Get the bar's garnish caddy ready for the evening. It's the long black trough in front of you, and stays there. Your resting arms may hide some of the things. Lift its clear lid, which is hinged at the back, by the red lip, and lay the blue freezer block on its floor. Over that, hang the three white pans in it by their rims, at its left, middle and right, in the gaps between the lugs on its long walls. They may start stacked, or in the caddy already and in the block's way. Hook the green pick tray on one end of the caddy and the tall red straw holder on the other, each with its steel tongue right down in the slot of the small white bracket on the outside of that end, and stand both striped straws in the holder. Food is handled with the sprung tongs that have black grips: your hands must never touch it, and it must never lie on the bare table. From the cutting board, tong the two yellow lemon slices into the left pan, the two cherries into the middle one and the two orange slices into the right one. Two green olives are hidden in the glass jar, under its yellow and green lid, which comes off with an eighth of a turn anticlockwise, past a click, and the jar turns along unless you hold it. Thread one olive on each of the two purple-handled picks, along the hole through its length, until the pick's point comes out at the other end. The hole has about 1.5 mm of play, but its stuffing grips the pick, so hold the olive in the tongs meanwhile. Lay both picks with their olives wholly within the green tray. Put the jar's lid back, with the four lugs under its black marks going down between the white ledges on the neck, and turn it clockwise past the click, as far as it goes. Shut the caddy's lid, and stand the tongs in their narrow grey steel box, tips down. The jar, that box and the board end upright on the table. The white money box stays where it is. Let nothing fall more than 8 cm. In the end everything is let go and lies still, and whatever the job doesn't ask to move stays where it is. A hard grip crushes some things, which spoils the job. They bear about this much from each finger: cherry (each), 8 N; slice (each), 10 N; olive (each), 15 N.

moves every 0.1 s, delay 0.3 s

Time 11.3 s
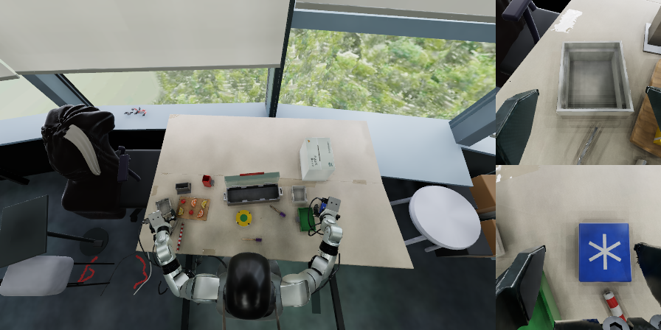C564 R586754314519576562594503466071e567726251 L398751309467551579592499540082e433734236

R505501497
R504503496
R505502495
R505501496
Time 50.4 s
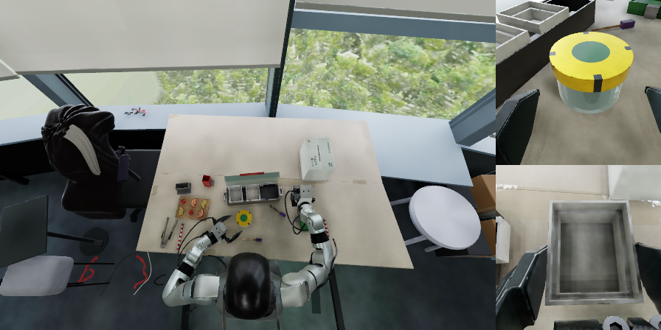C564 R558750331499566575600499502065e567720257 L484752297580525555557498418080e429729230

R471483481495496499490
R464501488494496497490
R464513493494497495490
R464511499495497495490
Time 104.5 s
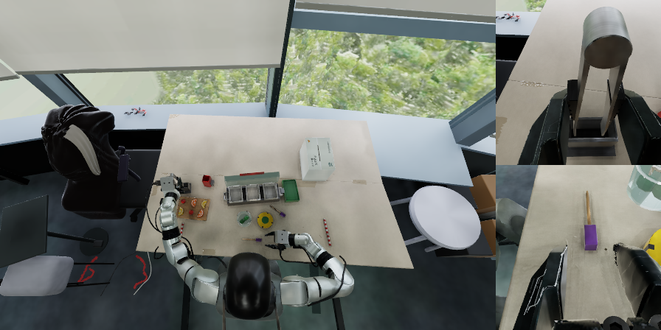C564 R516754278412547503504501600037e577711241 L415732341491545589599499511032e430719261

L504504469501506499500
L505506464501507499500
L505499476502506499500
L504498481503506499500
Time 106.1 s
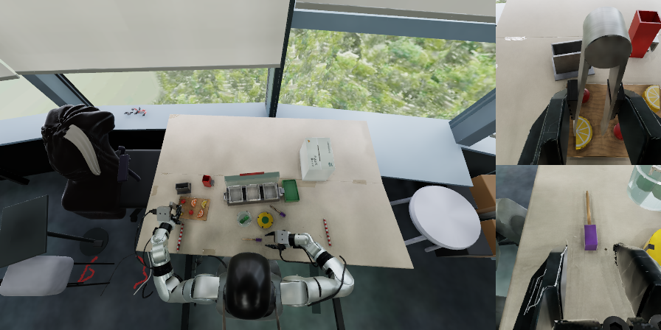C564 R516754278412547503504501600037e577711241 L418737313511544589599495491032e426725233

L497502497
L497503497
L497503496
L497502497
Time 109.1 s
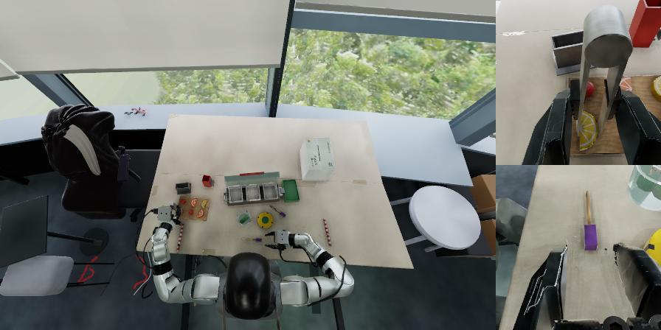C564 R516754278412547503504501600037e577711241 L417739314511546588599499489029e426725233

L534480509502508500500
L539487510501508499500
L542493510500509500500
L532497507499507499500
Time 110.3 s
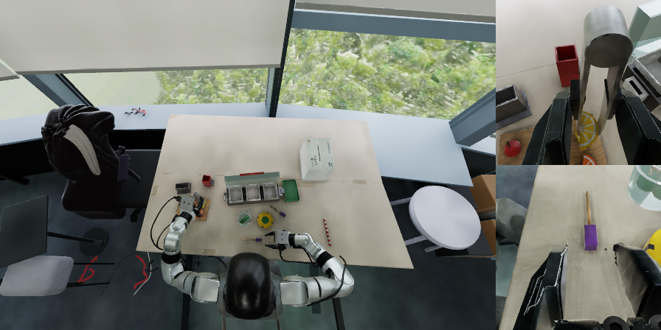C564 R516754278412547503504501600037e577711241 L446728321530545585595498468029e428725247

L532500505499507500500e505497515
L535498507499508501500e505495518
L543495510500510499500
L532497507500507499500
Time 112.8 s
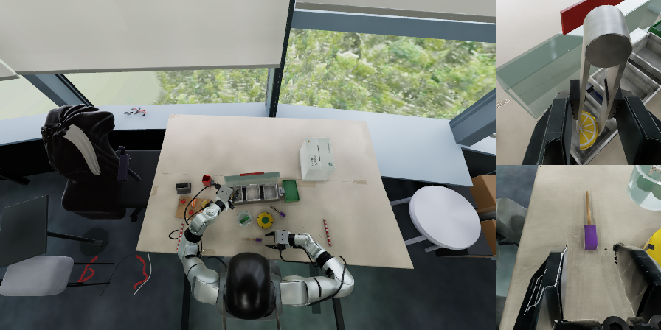C564 R516754278412547503504501600037e577711241 L484730329551546572582498443029e439724266

hold
hold
hold
hold
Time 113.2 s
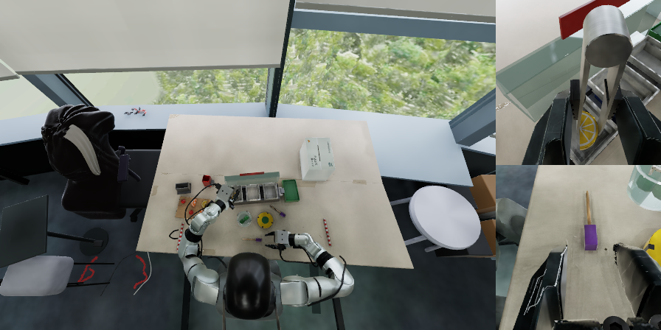C564 R516754278412547503504501600037e577711241 L484729330552545573582498443029e439725266

L501505502
L502510503501499499500
L502514503
L501515501
L500512500
L500508500
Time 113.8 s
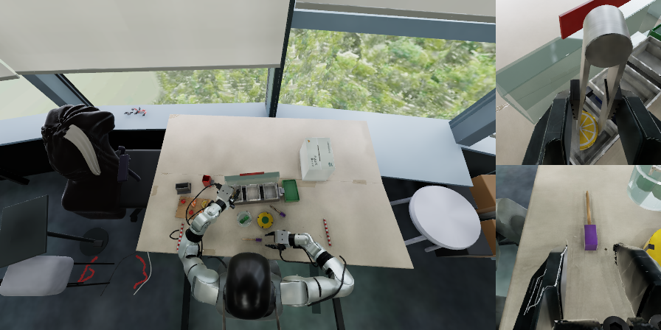C564 R516754278412547503504501600037e577711241 L485731330552544573582498443029e439725266

L500507500
L500508500
L500510499
L500509499
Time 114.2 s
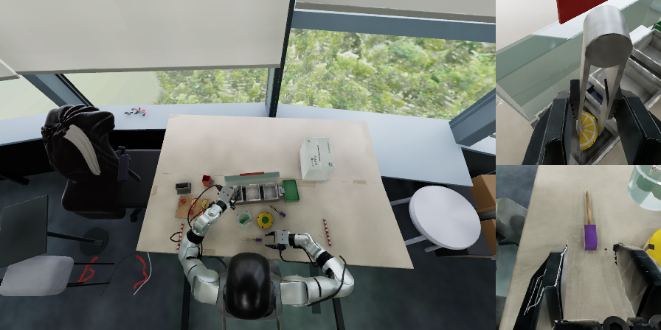C564 R516754278412547503504501600037e577711241 L485735331552544574582498443029e439727264

L501508499
L501505499
L501503499
hold
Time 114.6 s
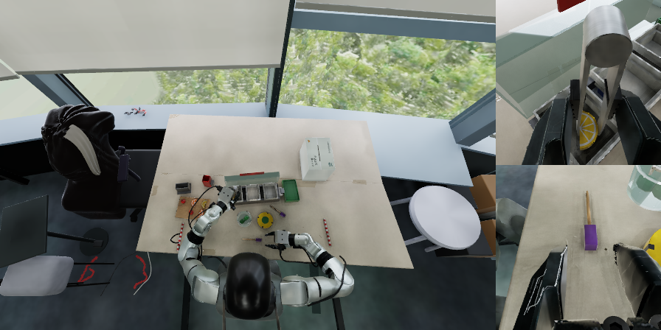C564 R516754278412547503504501600037e577711241 L485737331552544574582498443029e439728263

hold
hold
L500501499499500500514
hold
L500500500500500500495
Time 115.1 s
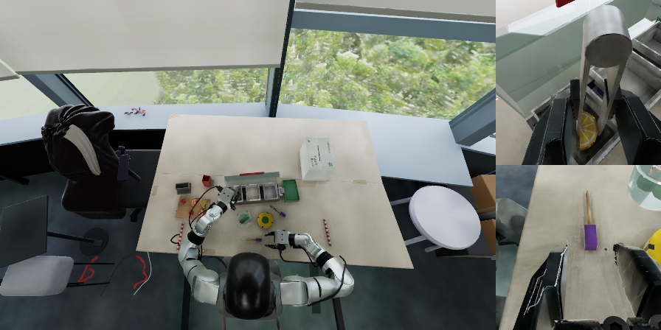C564 R516754278412547503504501600037e577711241 L485738330552544574582498443029e439728263

L500500500500500500495
L500500500500500500495
L500500500500500500495
L500500500500500500495
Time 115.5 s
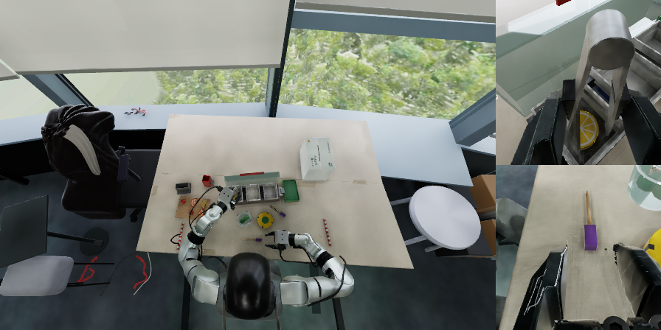C564 R516754278412547503504501600037e577711241 L485738330552544574583498444037e439728262

L500483500500500500495
L500467500500500500495
L501472499
L499489498499500500509
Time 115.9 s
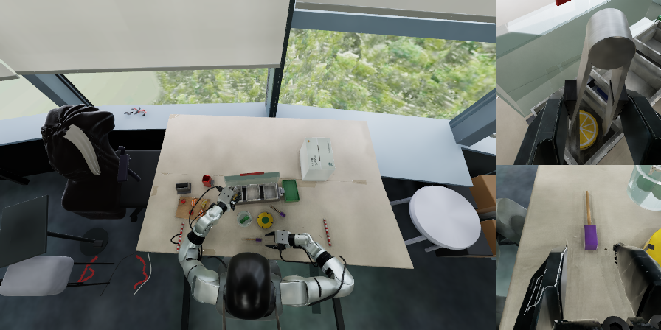C564 R516754278412547503504501600037e577711241 L485738331551544574583498444035e439728263

L499500498
hold
hold
hold
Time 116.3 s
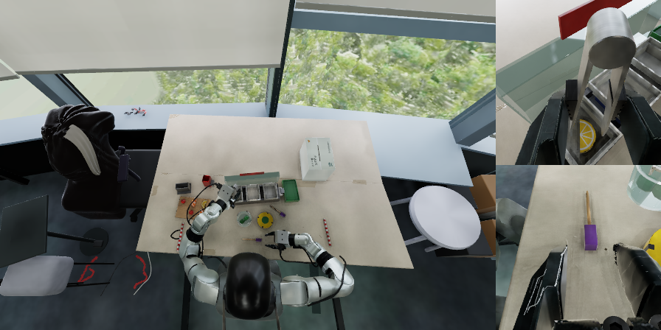C564 R516754278412547503504501600037e577711241 L485730331552544573582498443034e440725266

hold
L500493500500500500505
L500487501
L485487498502498500500
L470492494504497500500
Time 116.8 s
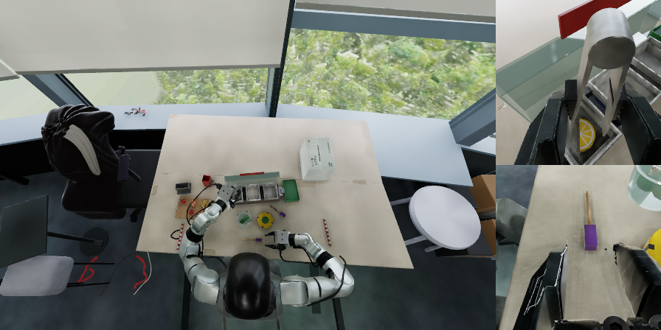C564 R516754278412547503504501600037e577711241 L485730330551544573583498444035e439725266

L461494492506496500500
L476491496506497499500
L475493496503496499500
L469499494500495499500
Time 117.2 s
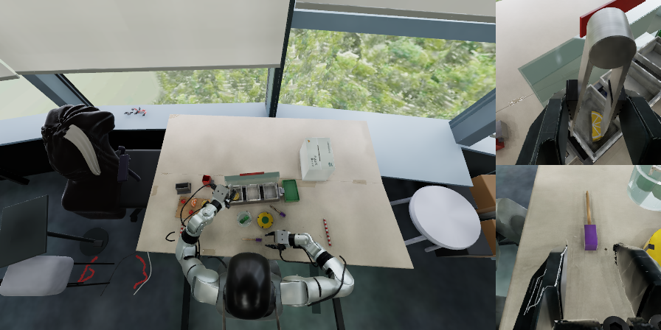C564 R516754278412547503504501600037e577711241 L478728329549544576584499446033e436724264

L460503491498493499500
L462504491498493498500
L462507491497493498500
L464509492497493498500
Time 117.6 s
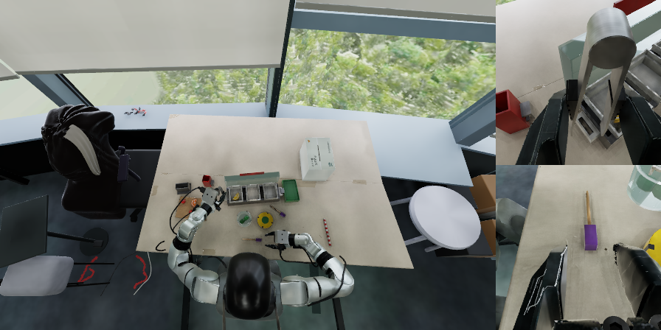C564 R516754278412547503504501600037e577711241 L467727327545542579587500451033e430723257

L472506495498494499500
L477506497501495500500
L479507498501496500500
L478509498501496500500
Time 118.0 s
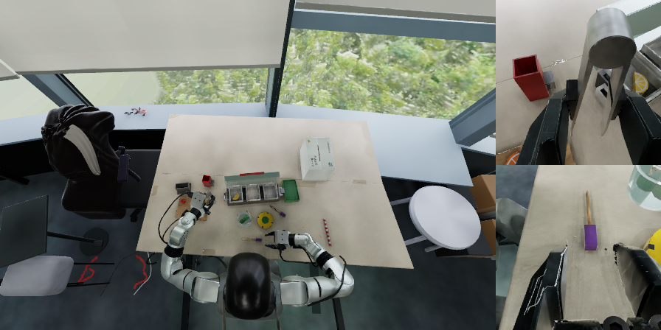C564 R516754278412547503504501600037e577711241 L456731324540545580590495457033e426722249

L481506499501497501500
L484505499502497501500
L486504499501497501500
L487504499
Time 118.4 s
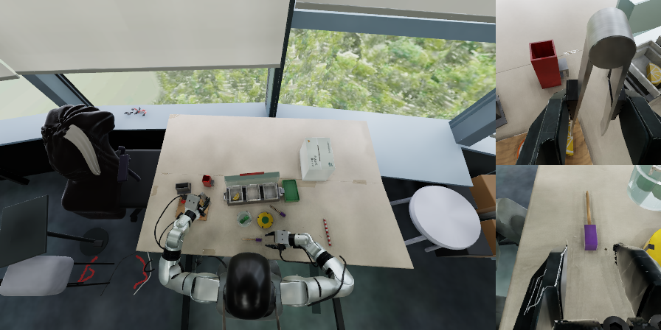C564 R516754278412547503504501600037e577711241 L450734323538545581592494461033e425723245

L488505499
L488505499501498501500
L488505498
L491503499
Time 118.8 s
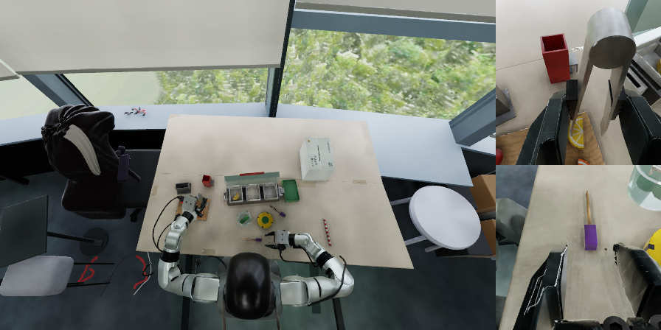C564 R516754278412547503504501600037e577711241 L446735322536544582592494462033e425723242

L493502499
L495501500
L495501500
L495502500
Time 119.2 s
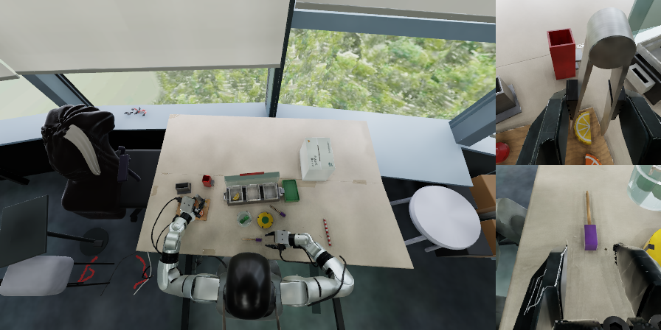C564 R516754278412547503504501600037e577711241 L444737322536543583593495463033e425723241

L496501500
L497501499
L498501499
hold
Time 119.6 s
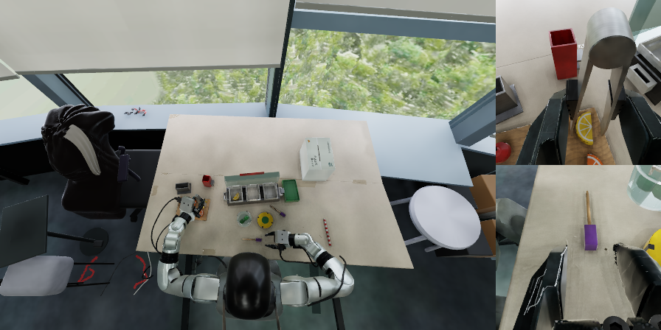C564 R516754278412547503504501600037e577711241 L444737322535543583593495463033e425723241

hold
hold
L501502505499499500500
L503505510
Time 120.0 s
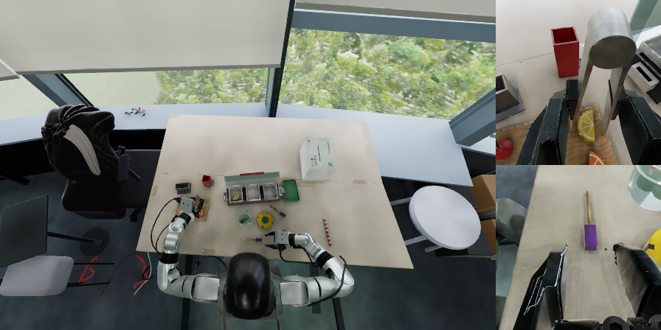C564 R516754278412547503504501600037e577711241 L443737322535543583593495464033e425723241

L503509508
L502512502
L501512500
L501512500
L501512500
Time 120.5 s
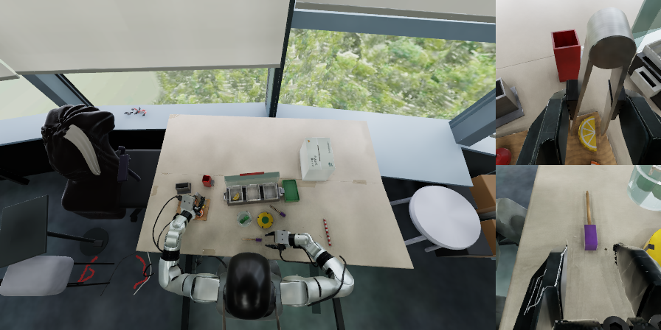C564 R516754278412547503504501600037e577711241 L444738324534544583593495464033e425724243

L502510500
L502508500
L502506500
L502504499
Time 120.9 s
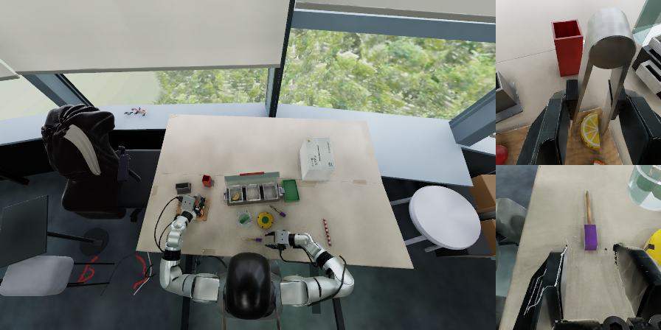C564 R516754278412547503504501600037e577711241 L443741324533544583594495465033e426725242

L503503499
L503503499499500500490
L503502500
L503502500500501499492
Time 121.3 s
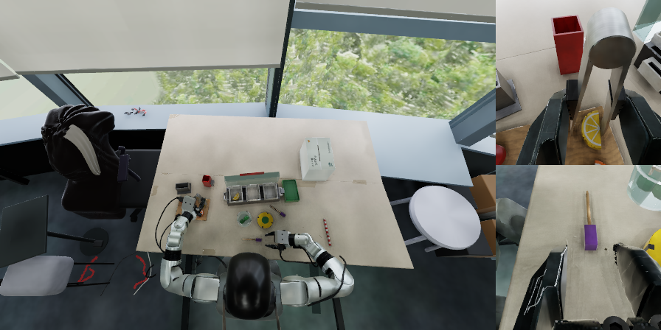C564 R516754278412547503504501600037e577711241 L443743324533544583594496465033e426725242

L503501499500501499494
L502501500500501500494
L500501499499500500494
L500486499499500500504
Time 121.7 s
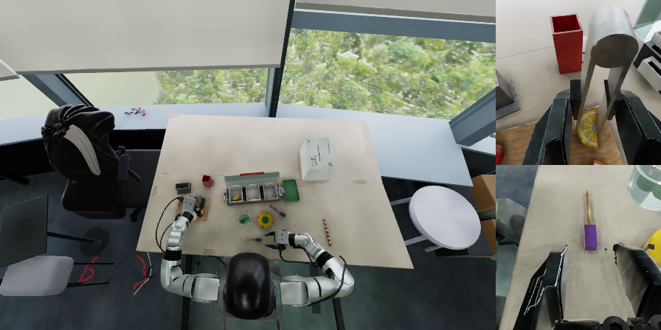C564 R516754278412547503504501600037e577711241 L444743324534544583594495465029e426725242

L500471499
L500473500
L501484501
L509486503501501499500
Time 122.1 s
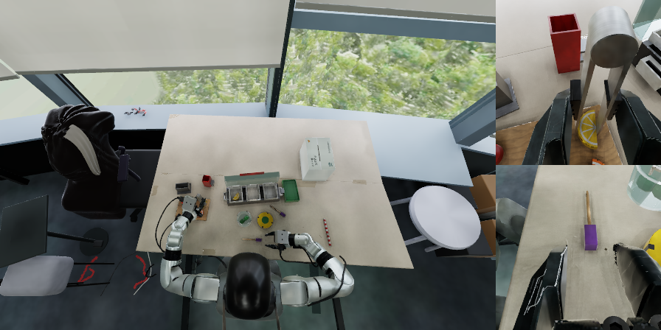C564 R516754278412547503504501600037e577711241 L444741324534545583593495464029e426725243

L517477507501503500500
L529478509501506500500
L535487510500507500500
L538494509499507499500
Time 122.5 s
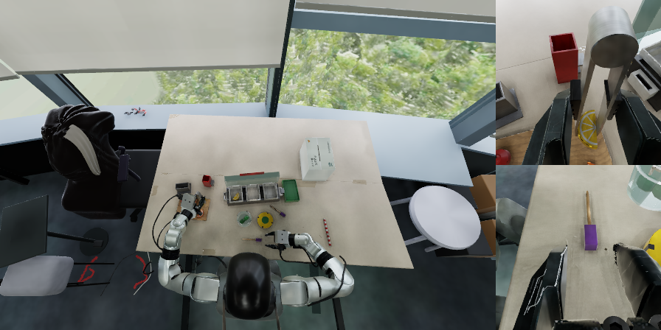C564 R516754278412547503504501600037e577711241 L446734325535545583593495464029e425722246

L539495510499507500500
L540496510498508500500
L539496510498508500500
L534498510498506500500
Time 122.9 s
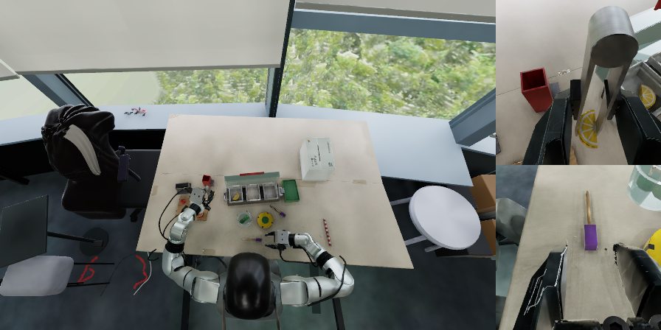C564 R516754278412547503504501600037e577711241 L458728329541543580590496456029e428722254

L529499509498505500500
L524499508499504500500
L519499507499504501500
L515499506
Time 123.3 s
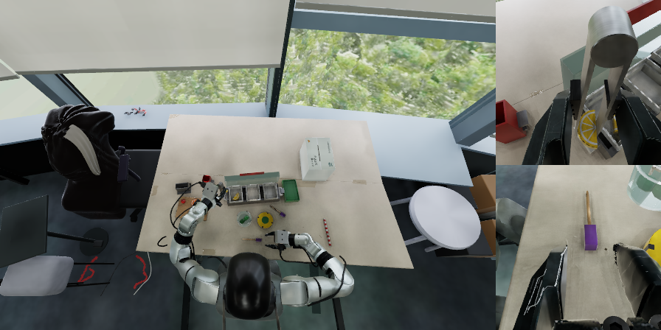C564 R516754278412547503504501600037e577711241 L472726332548544576585496448029e433721263

L510502506
L508504505500501500500
L506504506
L506502506
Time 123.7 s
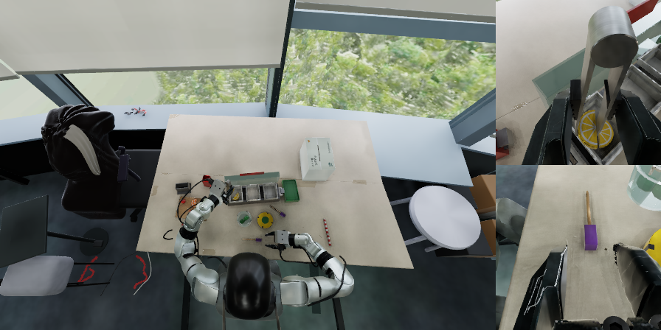C564 R516754278412547503504501600037e577711241 L479726333552545573583495444029e436721267

L507501506502501499500
L506500506
L505499505
L503497504
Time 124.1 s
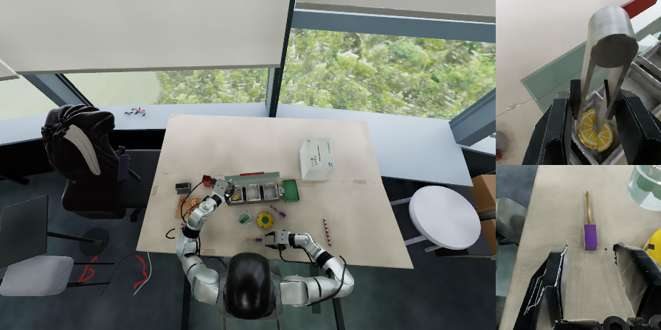C564 R516754278412547503504501600037e577711241 L480729335552546572583495444029e438722268

L502495503
L502495502
L502495502
L502495502
